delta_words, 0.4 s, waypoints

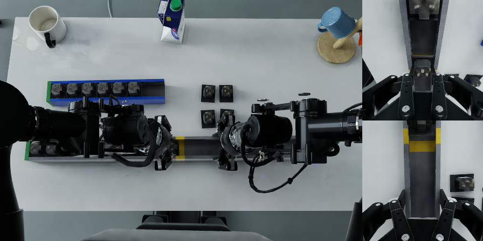R 107 847 124, -26 97 0, 0 0 100, 62. L -18 828 122, 31 95 0, -2 0 100, 32. Camera 904, 1 97 23, 100 -1 0

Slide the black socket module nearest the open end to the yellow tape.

R right 0 close 7 L right 27 away 1 tipaway 0 close 5
